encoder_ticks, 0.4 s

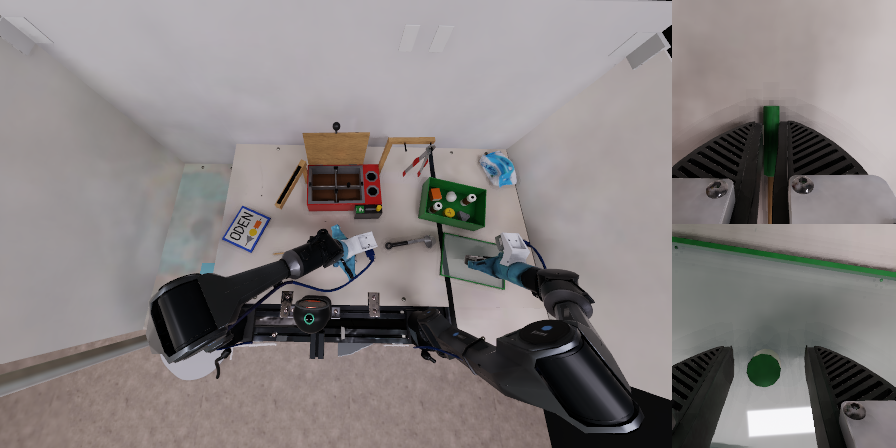R joints -61 88 -41 27 40 -77, 197 -491 27, 34 -2 -94, -4 -100 1, 45. L joints -57 109 -67 -9 34 21, 214 -72 16, 12 -32 -94, -94 -33 -1, 9. Camera 115 -16 691, 28 -1 -96, 2 -100 1
1349,3053,1576,2357,2503,1168,45,1396,3284,1290,1951,2436,2287,9

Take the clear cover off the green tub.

1348,3053,1576,2358,2503,1171,45,1398,3279,1294,1937,2435,2298,32
